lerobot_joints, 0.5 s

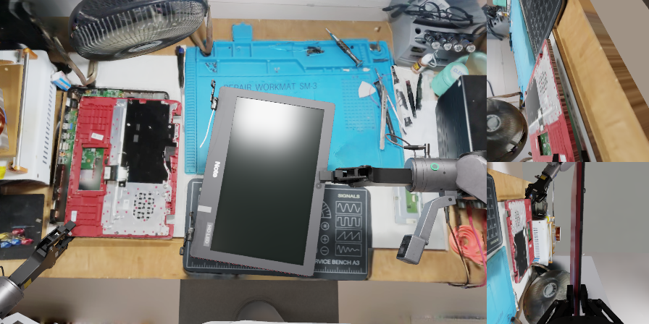R joints 66 69 -106 -97 -58 -40 -53, 308 -79 213, 0 100 0, -1 0 100, 8. L joints 72 55 -22 -91 64 -30 36, 215 398 35, 74 -48 -47, -39 26 -88, 29. Camera 163 52 987, 21 1 -98, 2 -100 0
{"right_j1.pos": 65.7, "right_j2.pos": 68.6, "right_j3.pos": -106.3, "right_j4.pos": -97.4, "right_j5.pos": -57.6, "right_j6.pos": -39.9, "right_j7.pos": -52.6, "right_grip.pos": 11, "left_j1.pos": 72.3, "left_j2.pos": 55.5, "left_j3.pos": -22.3, "left_j4.pos": -90.7, "left_j5.pos": 63.8, "left_j6.pos": -30.1, "left_j7.pos": 36.2, "left_grip.pos": 42}

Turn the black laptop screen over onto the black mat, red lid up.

{"right_j1.pos": 65.6, "right_j2.pos": 69.7, "right_j3.pos": -106.5, "right_j4.pos": -97.1, "right_j5.pos": -58.7, "right_j6.pos": -40.7, "right_j7.pos": -53.9, "right_grip.pos": 0, "left_j1.pos": 78.0, "left_j2.pos": 51.1, "left_j3.pos": -30.1, "left_j4.pos": -90.1, "left_j5.pos": 68.2, "left_j6.pos": -35.0, "left_j7.pos": 39.7, "left_grip.pos": 43}
